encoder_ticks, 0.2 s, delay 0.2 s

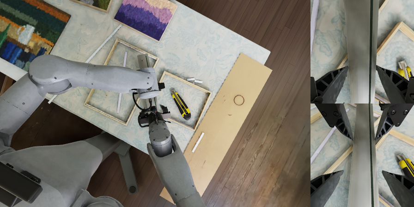R joints -16 -12 -23 -125 76 25 -14, 341 -160 83, 43 38 -82, 65 -76 -1, 73. L joints 20 -91 -1 -65 -163 -17 83, 402 -110 77, 1 0 -100, 65 -76 0, 54. Camera 323 -180 960, 5 2 -100, 48 -87 0
1860,1913,1791,620,2907,2330,1894,73,2277,1012,2032,1303,196,1849,2992,54

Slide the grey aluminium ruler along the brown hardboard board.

1850,1883,1788,646,2911,2314,1885,72,2277,1012,2032,1303,196,1849,2992,13
